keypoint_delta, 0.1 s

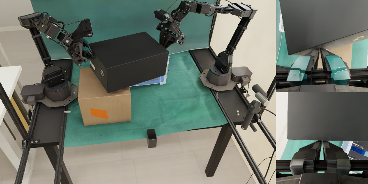R 110 572 924, -46 84 -30, -52 1 85, 0. L -202 555 833, 52 77 37, 25 28 -93, 0. Camera 909, 0 68 74, 100 0 0

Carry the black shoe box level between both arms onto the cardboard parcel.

R461488505483486491482486491 L477514495503492512503490511
